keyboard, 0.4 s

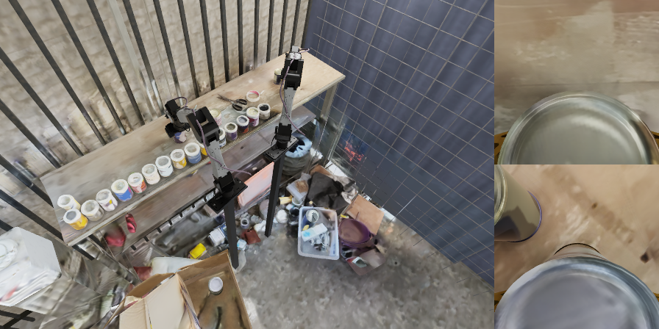R 273 1148 1479, 6 92 39, 99 0 -17, 71. L -383 1163 1062, -30 87 38, 78 0 62, 72. Camera 1816, 0 81 58, 100 0 0

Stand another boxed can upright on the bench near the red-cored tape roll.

R> a1 x35 L> w2 x35
